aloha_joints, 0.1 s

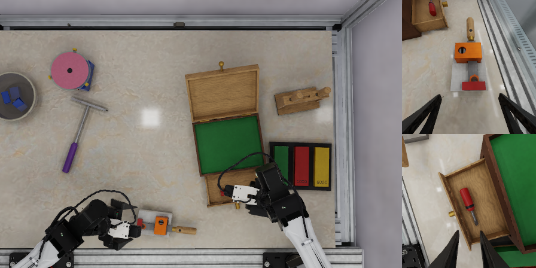R joints 23 84 54 -53 -18 -53, 225 -248 84, 0 34 -94, 98 -20 -8, 35. L joints -49 81 34 -10 31 39, 136 110 59, -9 -69 -72, -99 12 0, 95. Camera 355 -94 1230, 5 -1 -100, 0 -100 1
[-0.855, 1.416, 0.593, -0.174, 0.541, 0.674, 0.99, 0.409, 1.459, 0.951, -0.921, -0.314, -0.932, 0.36]

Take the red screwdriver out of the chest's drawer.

[-0.855, 1.416, 0.593, -0.174, 0.541, 0.674, 1.00, 0.323, 1.497, 0.938, -0.903, -0.491, -1.239, 0.37]
